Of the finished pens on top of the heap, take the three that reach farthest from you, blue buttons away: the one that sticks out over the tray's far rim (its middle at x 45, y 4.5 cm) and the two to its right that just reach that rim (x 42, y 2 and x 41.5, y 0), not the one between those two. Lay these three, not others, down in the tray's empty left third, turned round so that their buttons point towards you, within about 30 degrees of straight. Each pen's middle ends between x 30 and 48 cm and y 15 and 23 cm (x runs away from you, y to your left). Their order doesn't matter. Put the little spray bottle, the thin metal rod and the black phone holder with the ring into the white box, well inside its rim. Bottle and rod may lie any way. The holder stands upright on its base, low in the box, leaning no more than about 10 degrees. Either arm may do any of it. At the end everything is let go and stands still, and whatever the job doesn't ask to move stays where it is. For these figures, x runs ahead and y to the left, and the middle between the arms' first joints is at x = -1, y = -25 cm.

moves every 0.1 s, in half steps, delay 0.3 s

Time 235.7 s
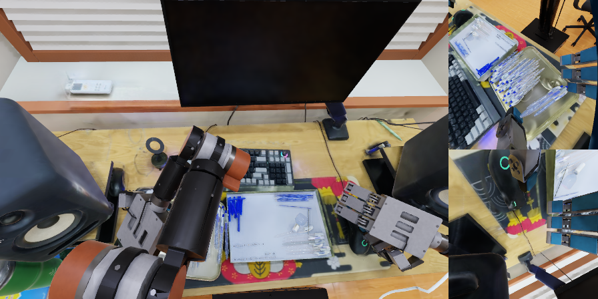C560 R604658285521588542553526419041e694643203 L466654276548584525494531405114e480586244

hold
hold
hold
Le498510498
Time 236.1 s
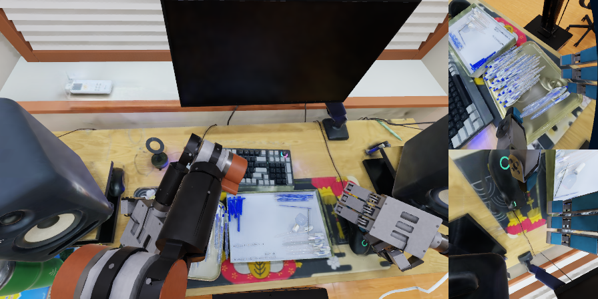C560 R604658285521588542553526419041e694643203 L466659275547585526496531405115e480584245

Le498512496
hold
Le494506498
Le494510496
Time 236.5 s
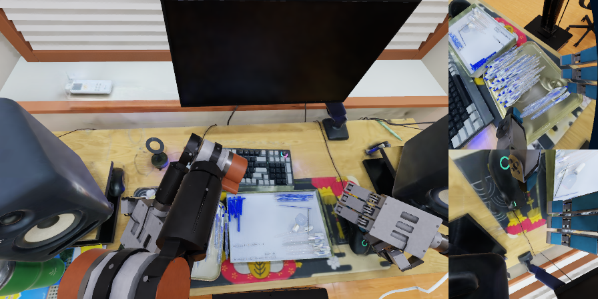C560 R604658285521588542553526419041e694643203 L466659275547585525496531405115e481584245

Le494510496
Le492510498
Le490510498
Le490510496
